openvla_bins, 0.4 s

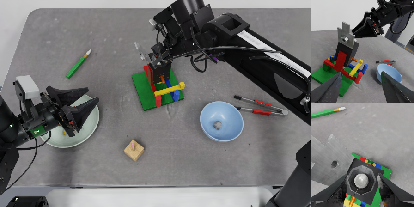R 19 -145 633, -44 -6 90, 72 -61 32, 38. L -152 -16 523, 77 -46 44, 63 47 -62, 48. Camera 713, 0 -46 -89

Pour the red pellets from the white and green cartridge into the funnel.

157 118 132 135 111 134 140 121 133 127 154 103 140 148
